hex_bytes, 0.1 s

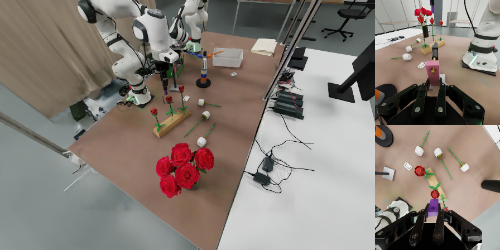R -159 518 677, -7 100 -3, 28 -1 -96, 29. L -149 726 1190, -9 55 -83, -99 0 10, 28. Camera 882, -4 80 60, 100 5 0

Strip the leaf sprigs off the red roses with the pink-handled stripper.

800800800800800800FFF7E48017D8800800800FFF
